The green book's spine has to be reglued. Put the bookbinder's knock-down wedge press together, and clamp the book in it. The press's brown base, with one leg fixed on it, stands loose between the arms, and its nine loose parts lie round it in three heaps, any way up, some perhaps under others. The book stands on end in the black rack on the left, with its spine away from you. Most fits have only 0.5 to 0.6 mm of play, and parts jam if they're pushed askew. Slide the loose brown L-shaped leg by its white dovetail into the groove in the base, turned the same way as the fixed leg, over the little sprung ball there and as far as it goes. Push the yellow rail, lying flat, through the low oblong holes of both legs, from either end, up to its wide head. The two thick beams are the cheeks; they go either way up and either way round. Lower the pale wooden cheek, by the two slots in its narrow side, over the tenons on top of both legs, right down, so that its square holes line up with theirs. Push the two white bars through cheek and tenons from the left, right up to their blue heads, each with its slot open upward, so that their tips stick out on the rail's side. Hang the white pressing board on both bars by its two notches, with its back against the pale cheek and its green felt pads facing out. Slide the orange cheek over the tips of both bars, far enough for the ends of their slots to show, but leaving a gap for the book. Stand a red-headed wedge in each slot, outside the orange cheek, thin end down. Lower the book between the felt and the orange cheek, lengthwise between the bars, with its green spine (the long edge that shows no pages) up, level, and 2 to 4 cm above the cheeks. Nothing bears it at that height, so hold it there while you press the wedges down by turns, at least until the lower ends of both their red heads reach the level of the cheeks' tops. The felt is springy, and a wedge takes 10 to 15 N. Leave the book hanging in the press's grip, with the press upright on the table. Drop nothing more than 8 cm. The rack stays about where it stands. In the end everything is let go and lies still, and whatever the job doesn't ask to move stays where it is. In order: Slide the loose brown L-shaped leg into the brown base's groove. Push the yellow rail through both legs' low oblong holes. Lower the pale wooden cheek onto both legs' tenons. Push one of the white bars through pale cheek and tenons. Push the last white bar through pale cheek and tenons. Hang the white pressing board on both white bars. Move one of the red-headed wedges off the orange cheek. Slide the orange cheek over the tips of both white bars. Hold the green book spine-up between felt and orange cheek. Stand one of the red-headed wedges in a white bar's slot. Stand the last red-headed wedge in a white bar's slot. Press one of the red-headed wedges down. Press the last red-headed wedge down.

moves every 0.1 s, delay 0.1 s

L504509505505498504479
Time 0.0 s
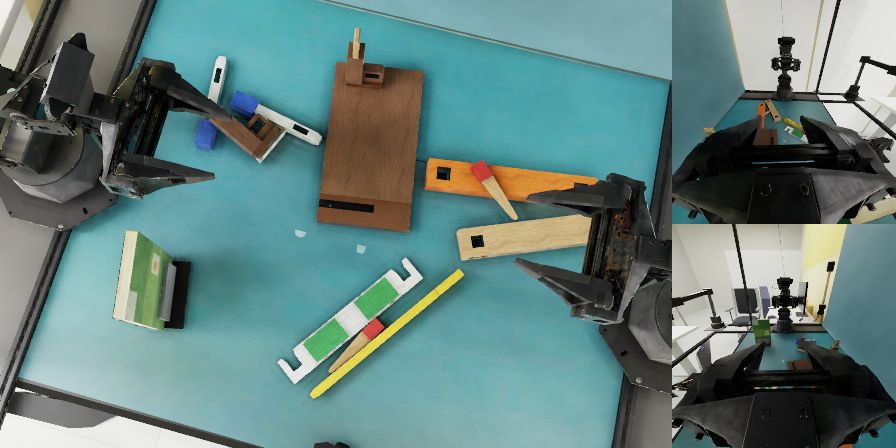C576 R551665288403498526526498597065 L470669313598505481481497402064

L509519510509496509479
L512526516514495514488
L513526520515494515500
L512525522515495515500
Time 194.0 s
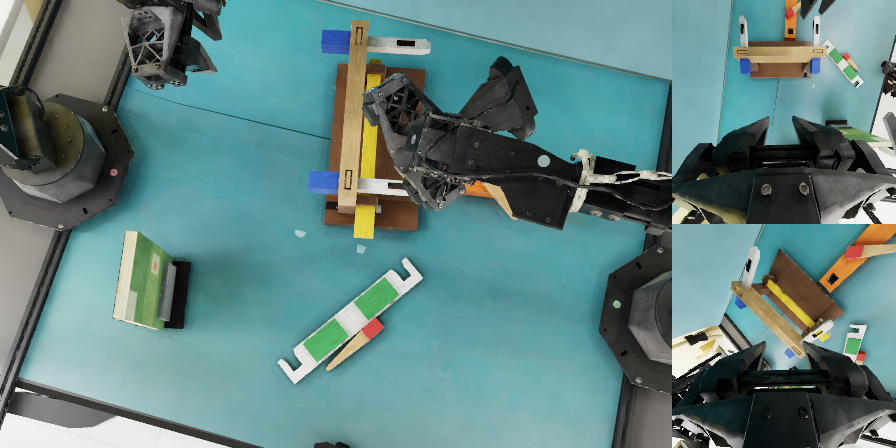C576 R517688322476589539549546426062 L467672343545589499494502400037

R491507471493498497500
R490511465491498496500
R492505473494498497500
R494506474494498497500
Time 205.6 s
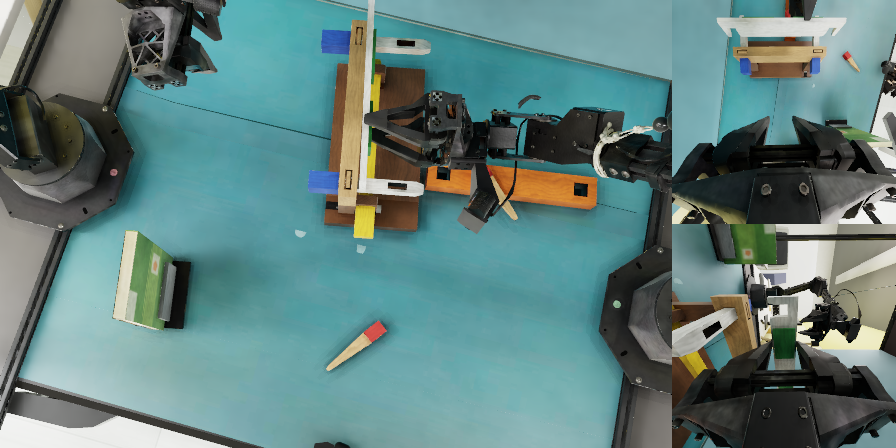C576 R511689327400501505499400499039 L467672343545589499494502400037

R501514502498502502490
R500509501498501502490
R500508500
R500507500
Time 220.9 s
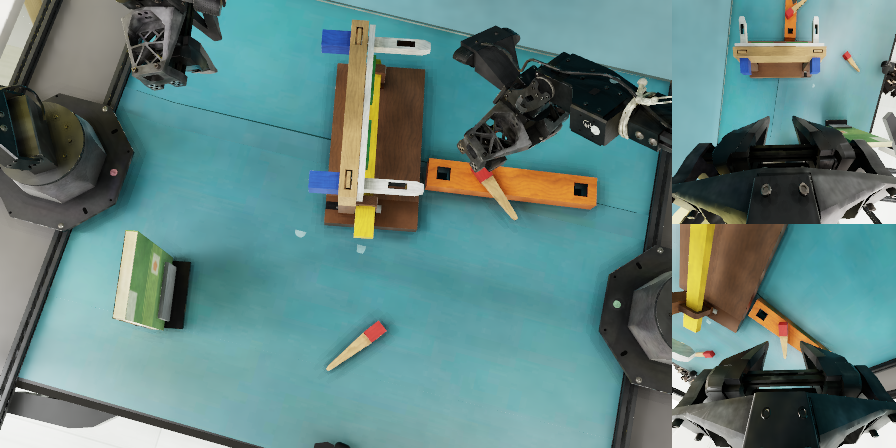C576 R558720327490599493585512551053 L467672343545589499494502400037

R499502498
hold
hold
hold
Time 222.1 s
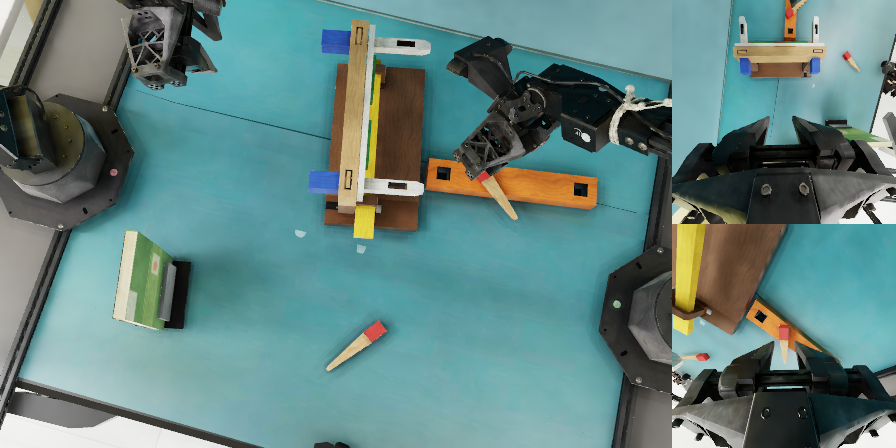C576 R558724326490599494584511553033 L467672343545589499494502400037

R499508499
R499507499
R499508500
R499508499
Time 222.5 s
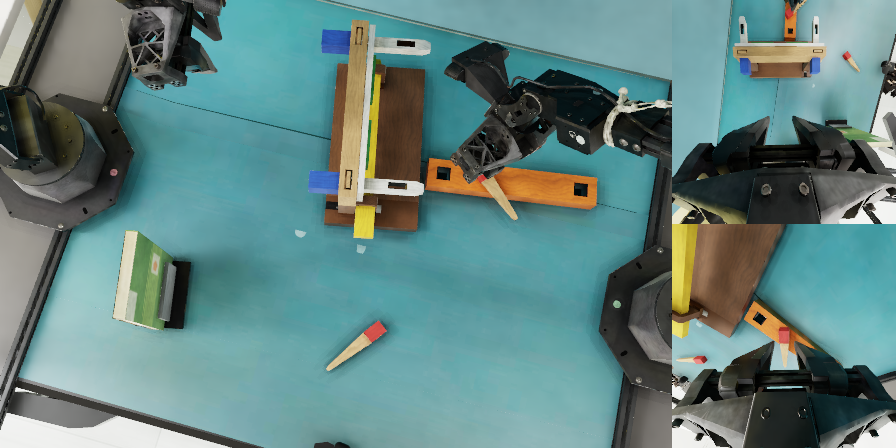C576 R557727326490599494584511553033 L467672343545589499494502400037

R499508499
R499508499
R499509499
R498509499
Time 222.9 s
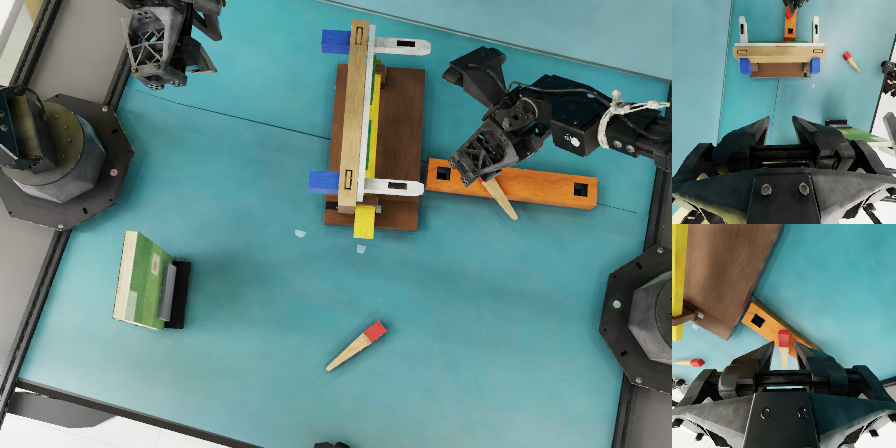C576 R557730326490599494584511553033 L467672343545589499494502400037

R499508499
R499508499
R499505500
R500503500
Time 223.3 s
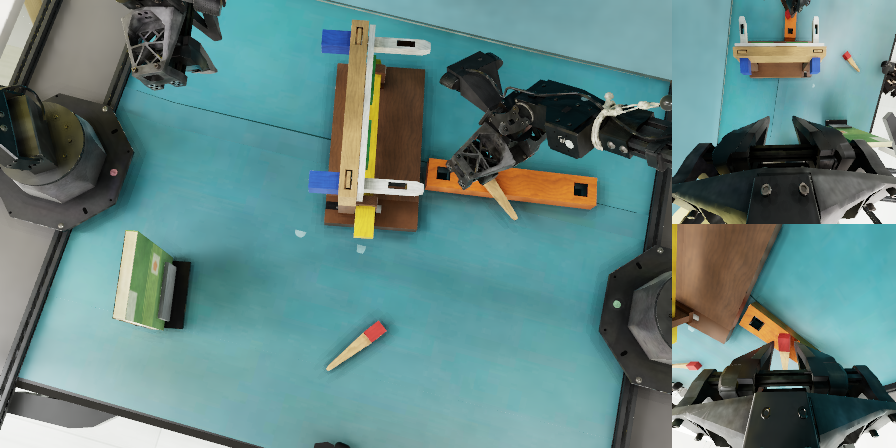C576 R557733325490599494584511553033 L467672343545589499494502400037

hold
hold
hold
R500500500500500499467
R500500500500500499467
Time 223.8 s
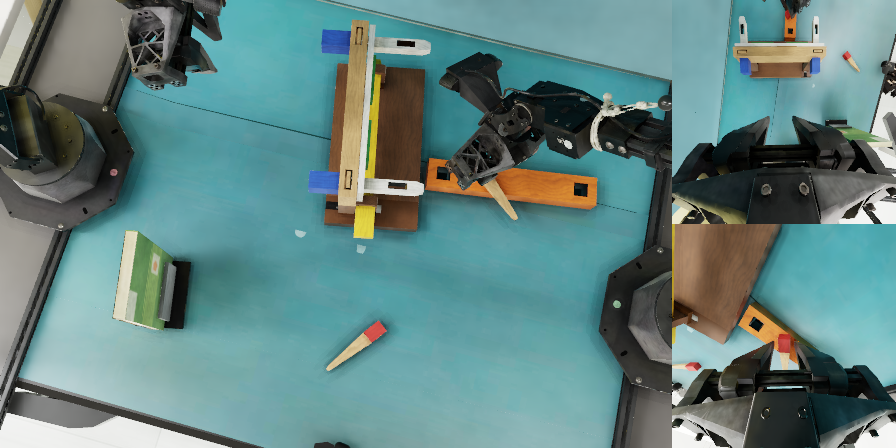C576 R557734325490599494584511553026 L467672343545589499494502400037

R500500500500500500481
R499499500500500500482
R500499500500501500482
R500499500500500500482
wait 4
R500489500
R500478501
R498465496501502500490
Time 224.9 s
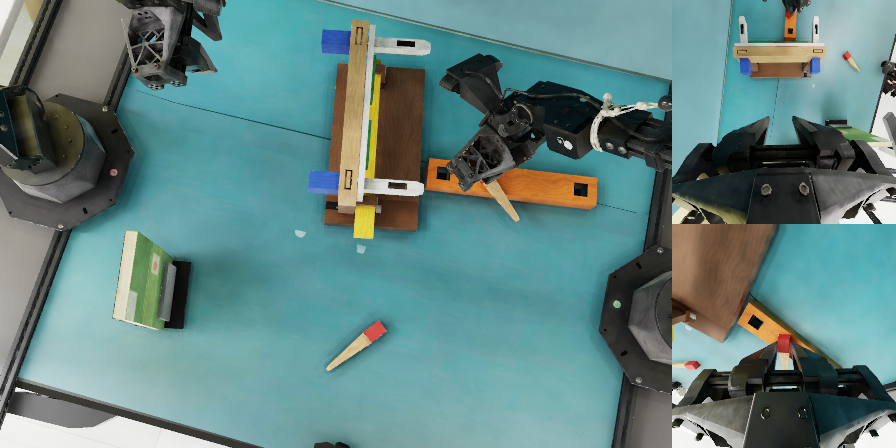C576 R557733324492599493584511553018 L467672343545589499494502400037

R497457493501503500490
R500469479501506499490
R502483470502508498490
R505494462502508497490
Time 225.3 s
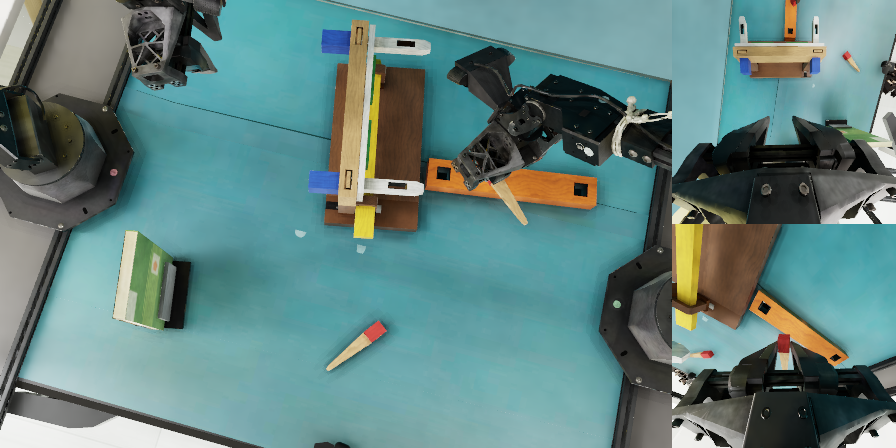C576 R558722320493600494587509548018 L467672343545589499494502400037

R509501460502508497490
R513506461502509497490
R515508464502509497490
R517513465502509497490
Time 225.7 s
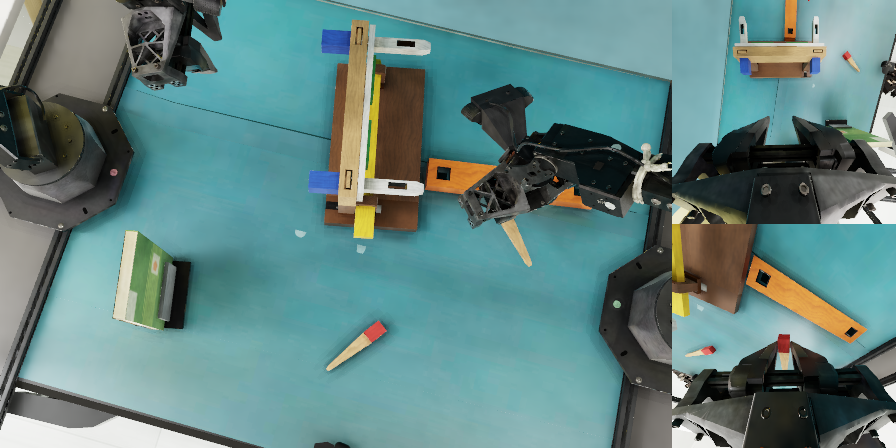C576 R561722306497600496593504537018 L467672343545589499494502400037

R517515468502509497490
R517516472502508497490
R512511482501504498490
R509514489501502499490
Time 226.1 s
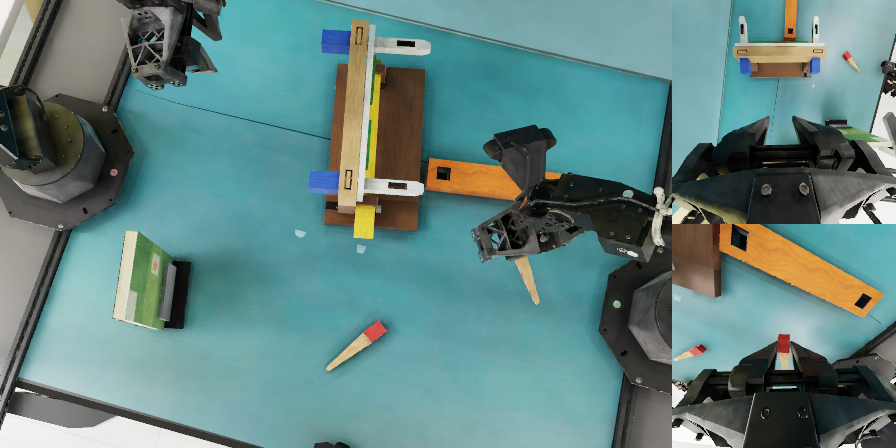C576 R566726295500600499596501527018 L467672343545589499494502400037

R507517494
R506519494500502499490
R506517495
R505513497
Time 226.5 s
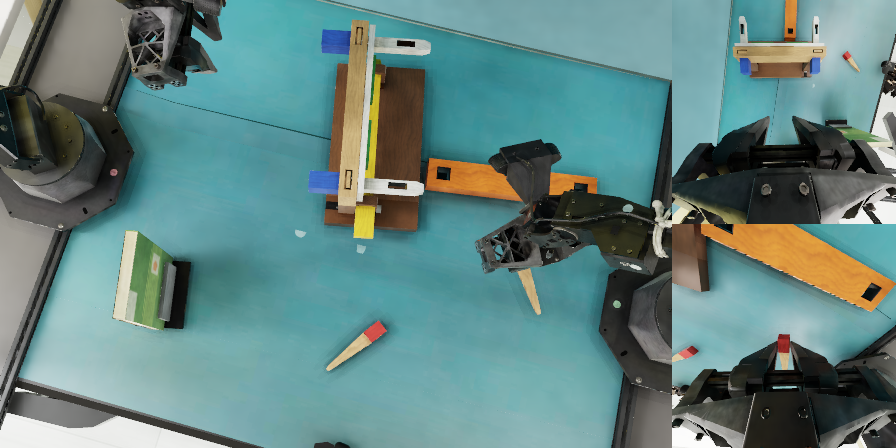C576 R567730293499600500597501526018 L467672343545589499494502400037

R504511498
R503512498
R503512498
R503513499
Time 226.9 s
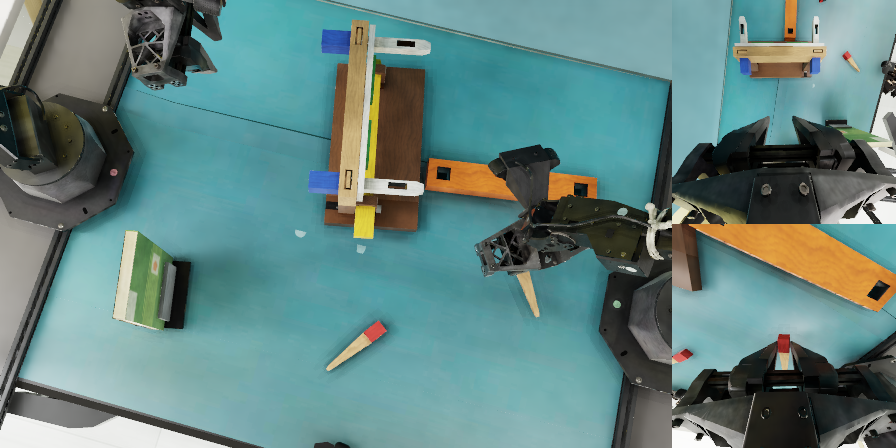C576 R568733292499600500597501525018 L467672343545589499494502400037

R503512499
R504510498
R503507499
R503505499
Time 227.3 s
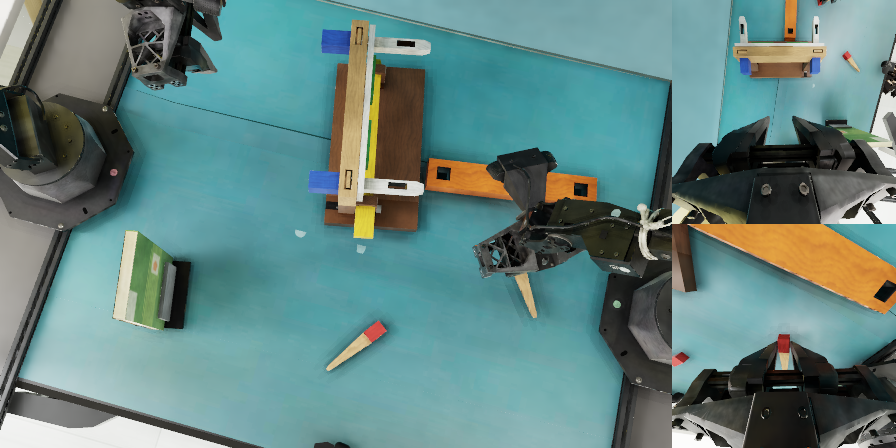C576 R568736292499600500597501525018 L467672343545589499494502400037

R503504499
R503504499
R504504498
R502503499
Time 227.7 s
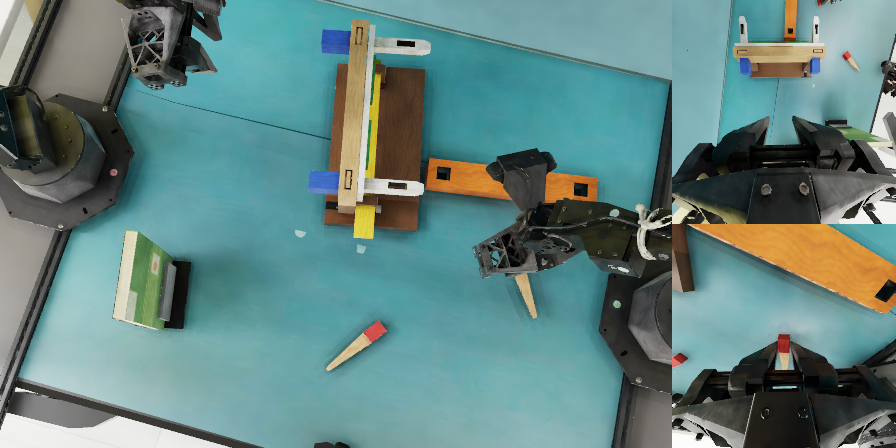C576 R568736292500600500597500525018 L467672343545589499494502400037

R501502500
R501501499
hold
hold
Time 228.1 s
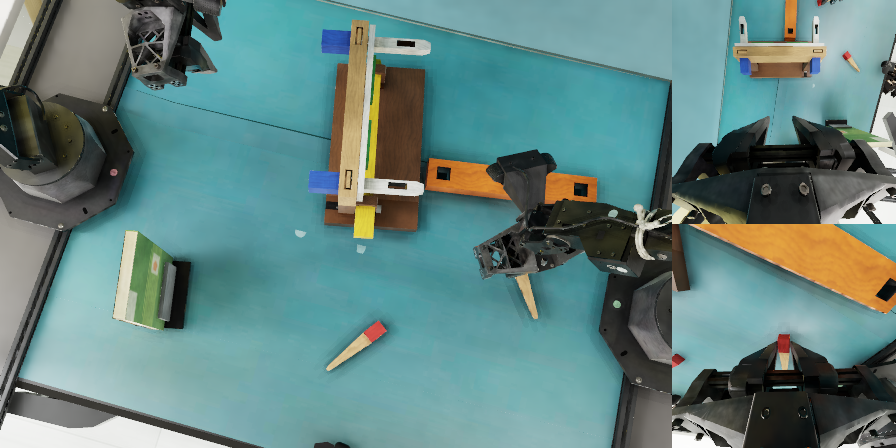C576 R568737292501600500597500525018 L467672343545589499494502400037

R500502500
R501504500
R500505500
R500505500
R500505500
R500505500
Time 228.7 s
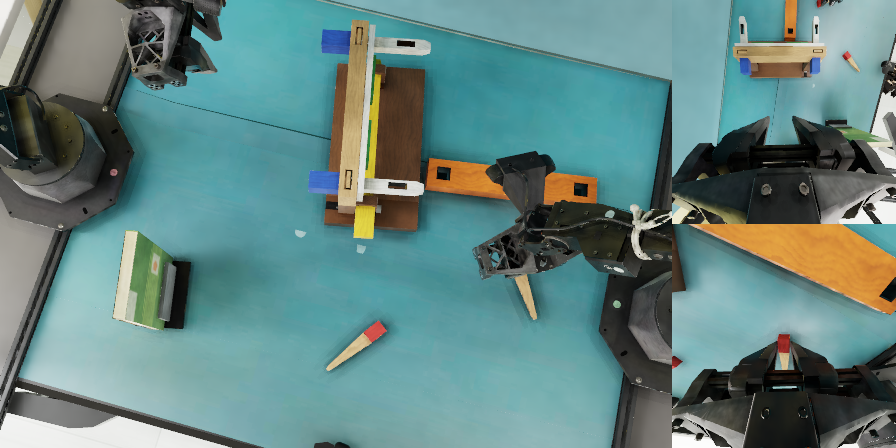C576 R568739292501600499597499525018 L467672343545589499494502400037

R500504500
hold
R500500500
R500500500
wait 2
R500501500500500500515
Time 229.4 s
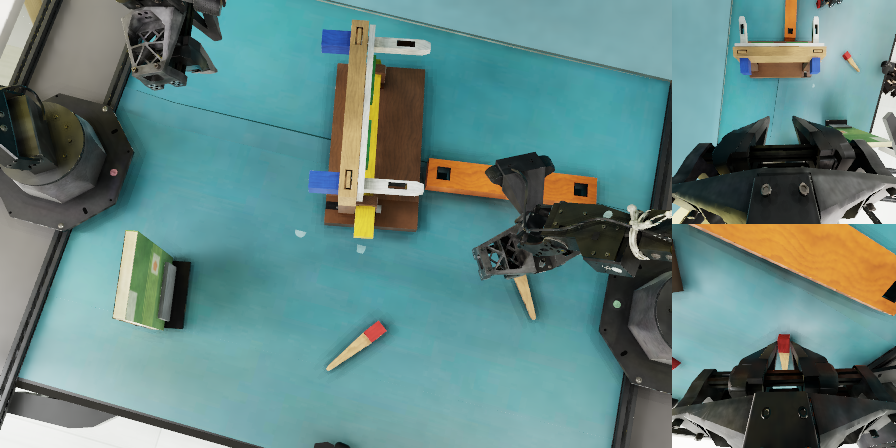C576 R568739292501600500597500525018 L467672343545589499494502400037

R500500500500500500515
R500500500500500500512
hold
hold
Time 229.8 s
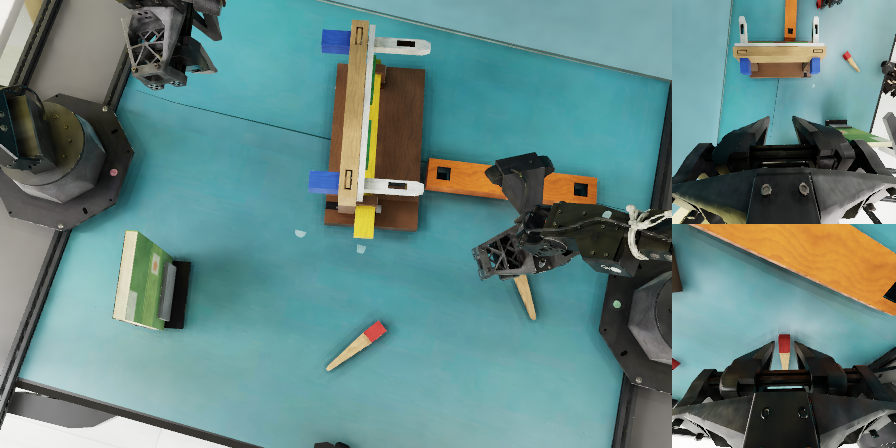C576 R568740292501600499597499525031 L467672343545589499494502400037

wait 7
R499489500
R499478500
R498466502500498500500
R494458506501496501500
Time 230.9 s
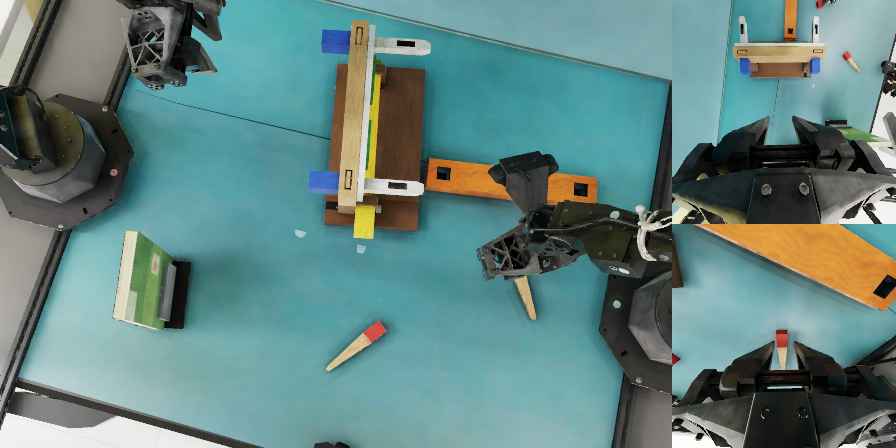C576 R570736292502600499597498525031 L467672343545589499494502400037

R493467513501489502500
R491478519501483502500
R492488524501480502500
R493492525501480501500
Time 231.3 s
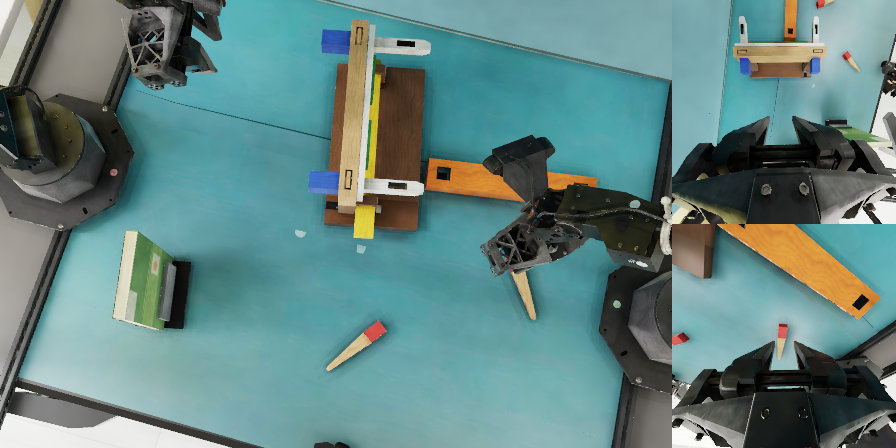C576 R569726293502600499592499539031 L467672343545589499494502400037

R493494525501480501500
R494496525501480501500
R494496526501480502500
R495497526501480501500
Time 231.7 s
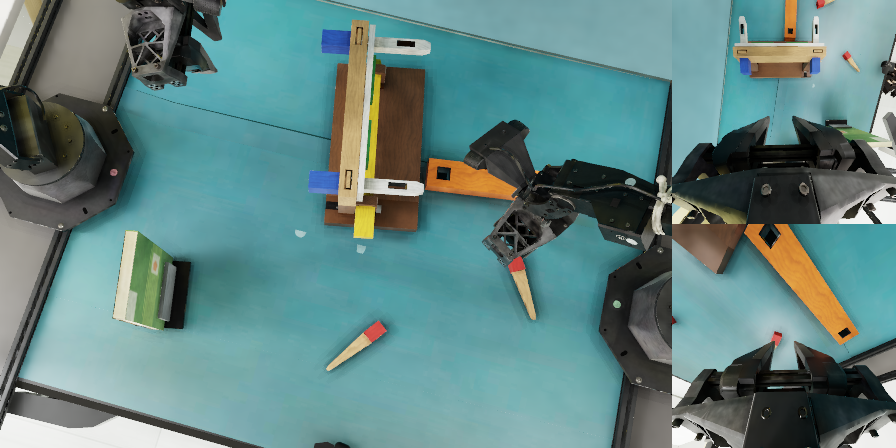C576 R568725301502600500575499566031 L467672343545589499494502400037

R497499527500480501500
R496498527501479501500
R498499528501480501500
R497499527501480501500
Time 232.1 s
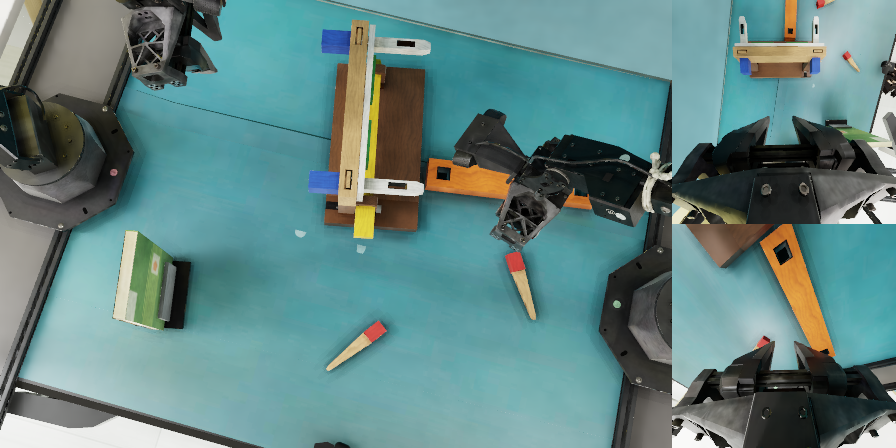C576 R568725308502600500556499583031 L467672343545589499494502400037

R498499526501482502500
R499499524501484502500
R499498521501488502500
R497498515501493502500
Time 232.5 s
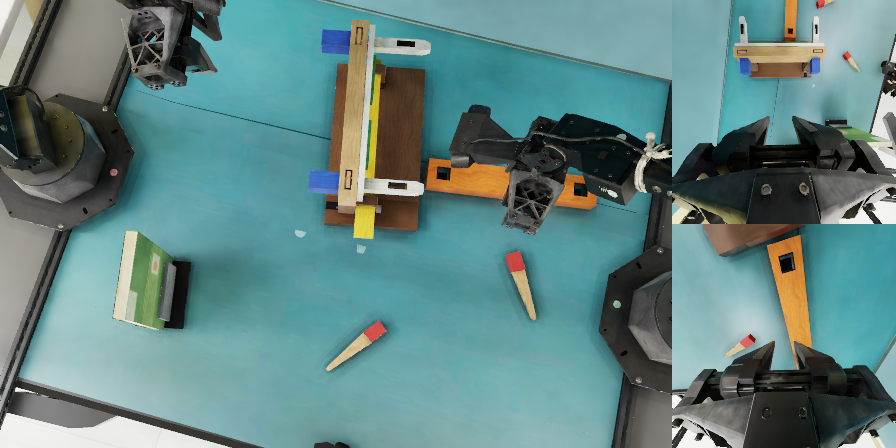C576 R569726315502600500531500595031 L467672343545589499494502400037

R498498513501495501500
R497498513501494501500
R498498514501493502500
R498497515501493502500
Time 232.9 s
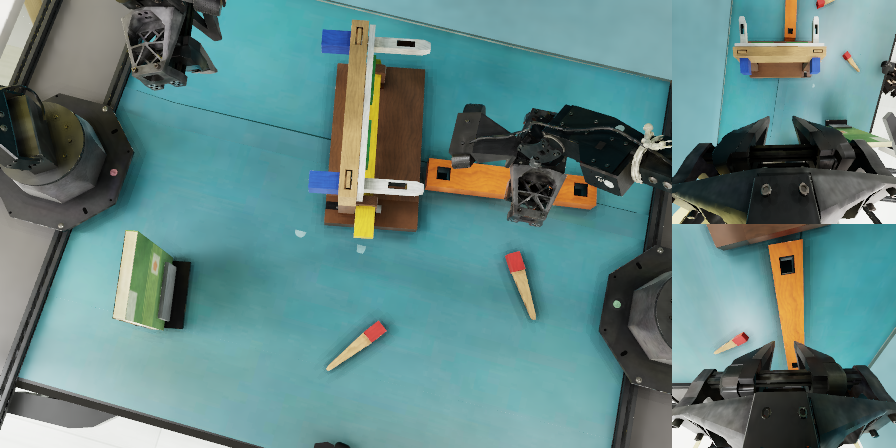C576 R570727318502600500522500598031 L467672343545589499494502400037

R499498515501493502500
R498498512501496501500
R498498510
R497497508
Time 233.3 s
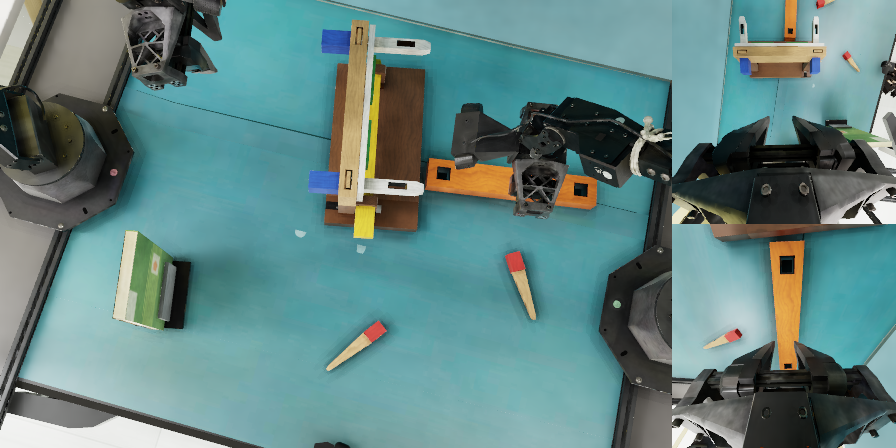C576 R571727320502600500513500599031 L467672343545589499494502400037

R497496507
R497496507
R497497506
R498498505
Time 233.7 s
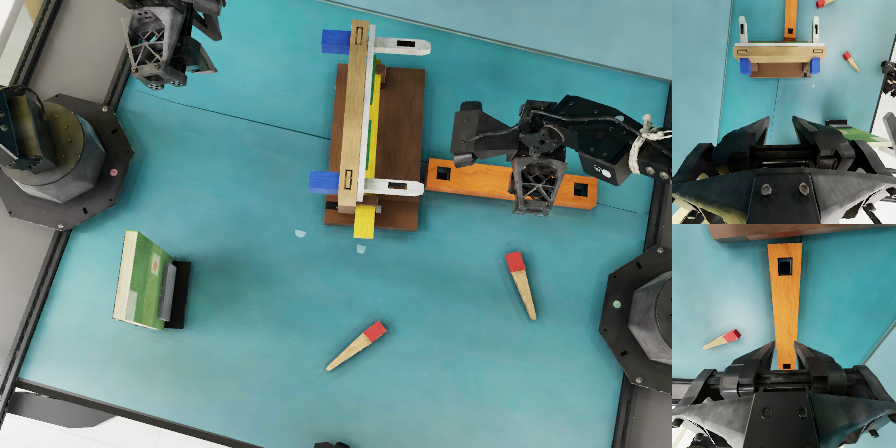C576 R570727321502600500513500599031 L467672343545589499494502400037

R498498503
R499499501
hold
hold
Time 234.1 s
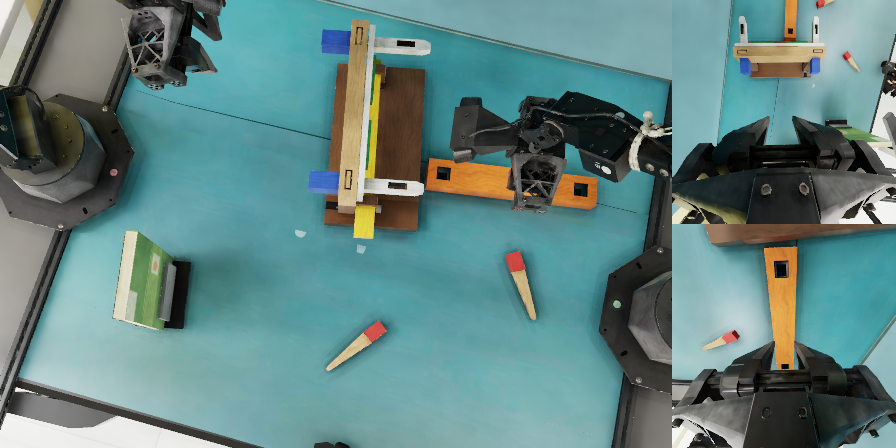C576 R570726322501600501514499599031 L467672343545589499494502400037

hold
R499510500500500501532
R500519500500500501532
R501525498499500500519
R504520496
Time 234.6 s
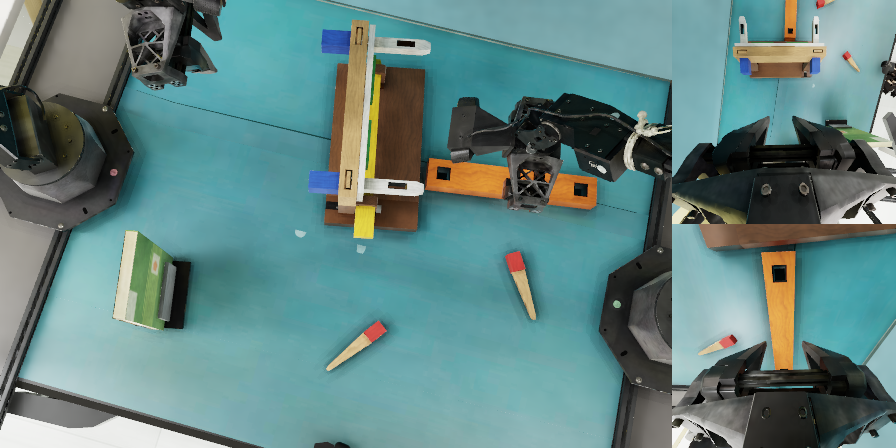C576 R569729323499600501514499599061 L467672343545589499494502400037

R504516496
R504515496
R504512496
R505511495
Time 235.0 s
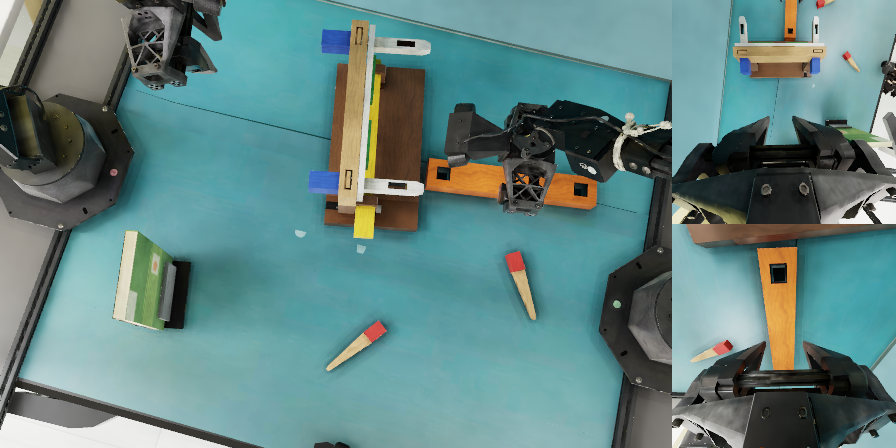C576 R568734323499600501514499599062 L467672343545589499494502400037

R504511495
R504511496
R504511495
R505512495
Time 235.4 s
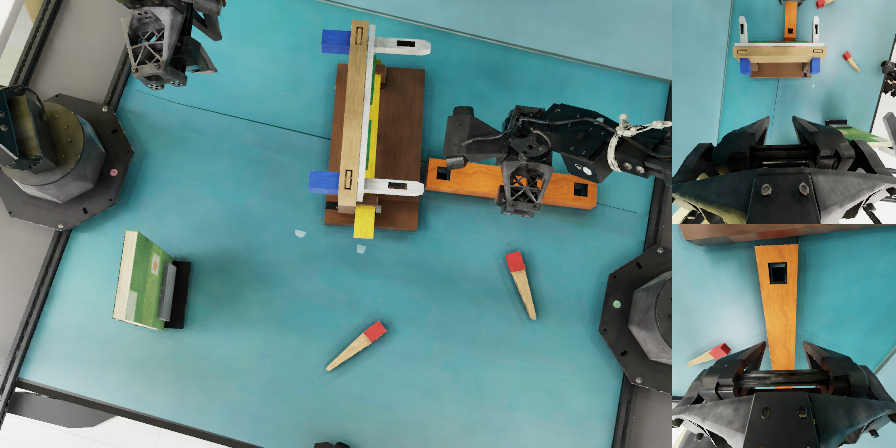C576 R568737323499600501514499599062 L467672343545589499494502400037

R505511495
R505509495
R505506495
R505505494
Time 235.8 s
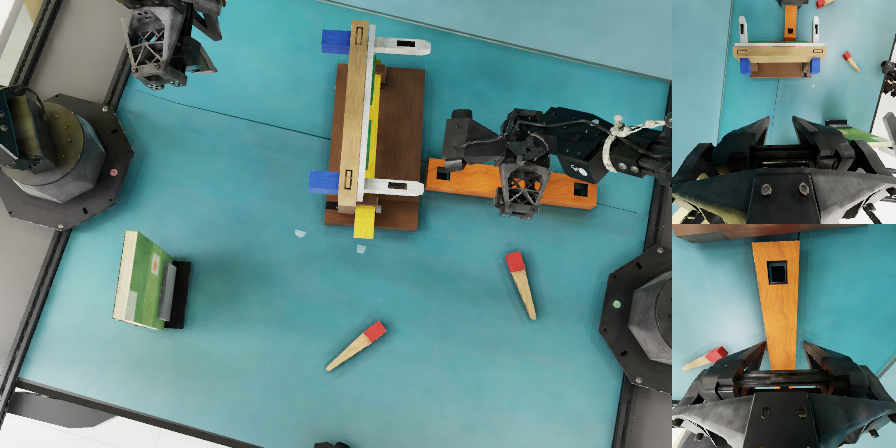C576 R568739323499600501514499599062 L467672343545589499494502400037

R505504495
R504503496
R504503495
R503502496
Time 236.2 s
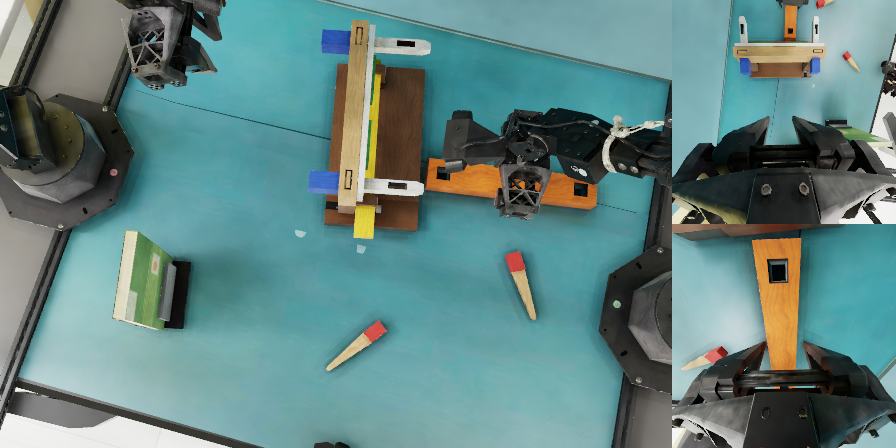C576 R569740323499600501514499599062 L467672343545589499494502400037

R503502498
R501501499
hold
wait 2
R501500500500500500460
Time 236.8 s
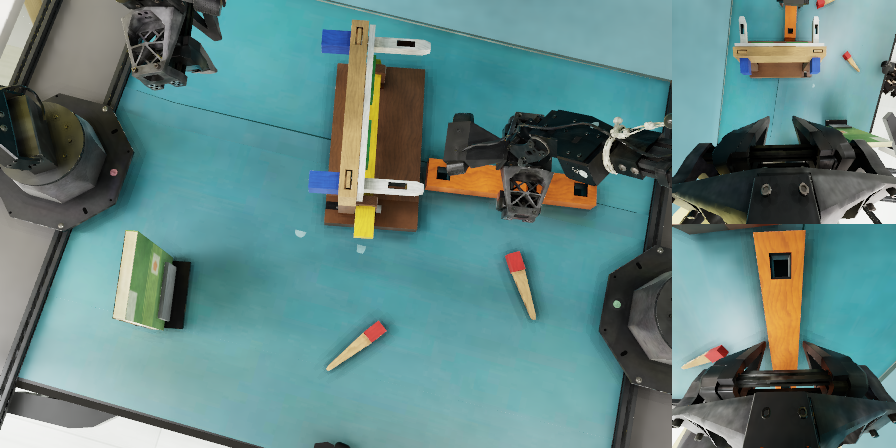C576 R570740322500600500514500599062 L467672343545589499494502400037

R500500500500500500460
R500500500500500500460
R500500500500500500460
R500500500500500500460
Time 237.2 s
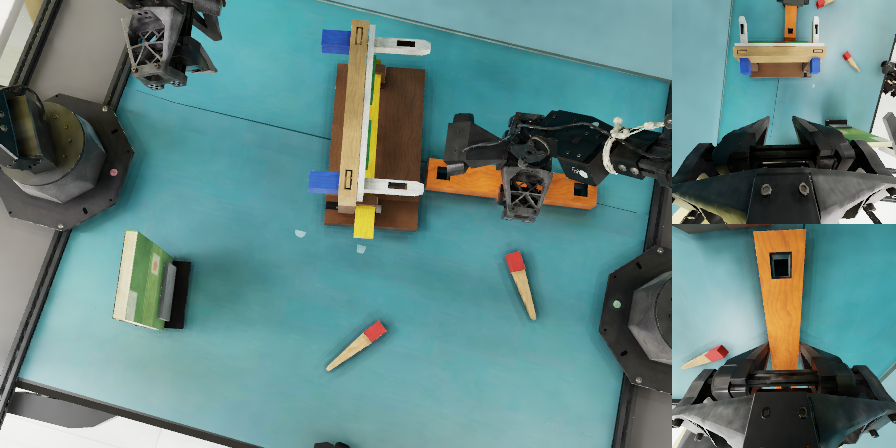C576 R570740322500600500514500599044 L467672343545589499494502400037

R499499500500500501460
hold
hold
hold
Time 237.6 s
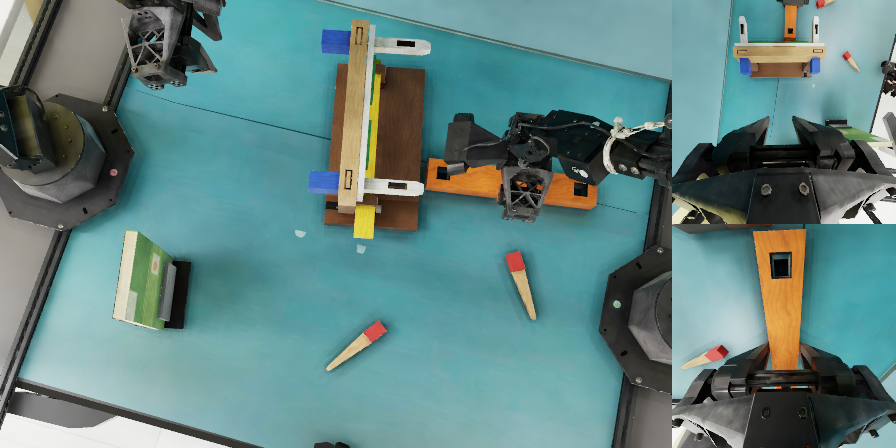C576 R570740322500600500514500599044 L467672343545589499494502400037

hold
R501490497
R502480495
R503468489499501500490
R504462486497502501490
